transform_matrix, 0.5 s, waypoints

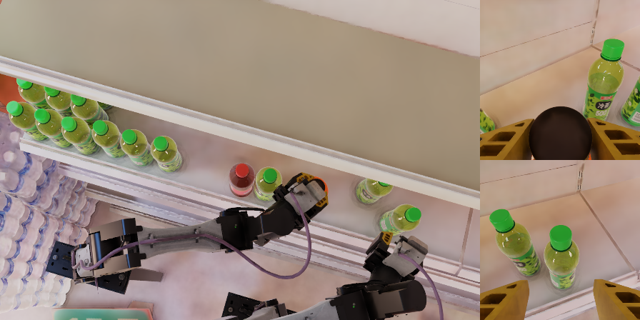R 239 -454 249, 82 -26 -51, -31 -95 -1, 50. L 316 -253 212, 78 -55 -31, -58 -82 -1, 39. Camera 56 -145 1495, 21 6 -98, 28 -96 0
right matrix: 0.481 -0.310 0.820 0.239 -0.164 -0.951 -0.263 -0.454 0.861 -0.007 -0.508 0.249; gripper: 0.050
left matrix: 0.248 -0.578 0.778 0.316 -0.183 -0.816 -0.548 -0.253 0.951 -0.006 -0.308 0.212; gripper: 0.039

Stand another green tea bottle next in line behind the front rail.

right matrix: 0.484 -0.308 0.819 0.239 -0.163 -0.951 -0.262 -0.453 0.860 -0.007 -0.511 0.249
left matrix: 0.250 -0.577 0.778 0.316 -0.187 -0.817 -0.546 -0.253 0.950 -0.009 -0.312 0.214; gripper: 0.060
